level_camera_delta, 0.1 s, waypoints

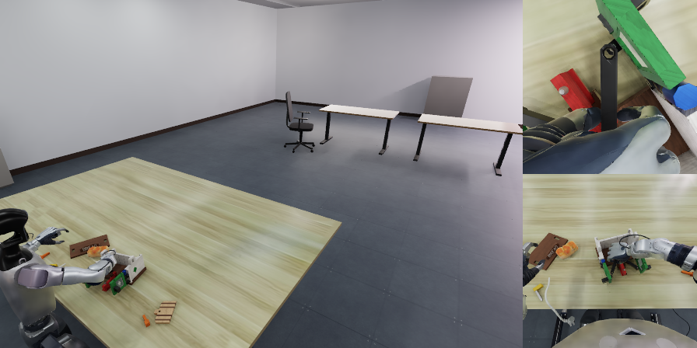R -795 1048 1112, -9 99 -10, -63 2 77, 13, tips -6 82 132, -3 108 130, -12 81 87, -26 81 86, -39 85 77. L -1023 893 1208, 62 61 50, 22 -75 63, 41, tips 0 70 136, 0 126 135, 12 82 88, 27 82 88, 40 85 79. Camera 1109, 0 41 91, 100 0 0

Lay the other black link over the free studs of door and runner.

R496512500500500501487t500500500i500500500m500500500r500500500 L500500500499500500504t500501500i500499500r500500500l500500500
